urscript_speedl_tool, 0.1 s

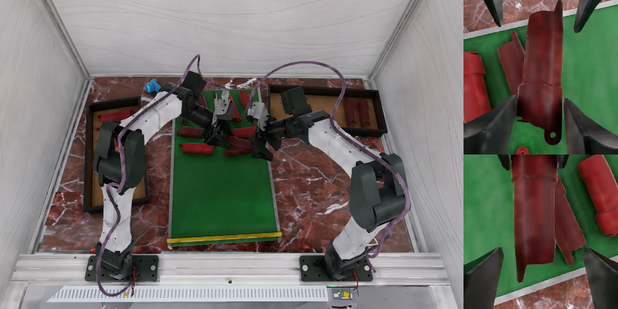R 87 825 528, -73 65 21, 26 -1 97, 73. L 4 821 544, 86 46 -22, -24 -3 -97, 40. Camera 952, 1 86 51, 100 -1 0

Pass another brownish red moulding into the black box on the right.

speedl(in_tool([-0.001, 0.003, 0.005, 0.00, 0.00, 0.00]), a=5) # right
rq_move(43) # right
speedl(in_tool([0.000, 0.000, 0.000, 0.00, 0.00, 0.00]), a=5) # left
rq_move(208) # left
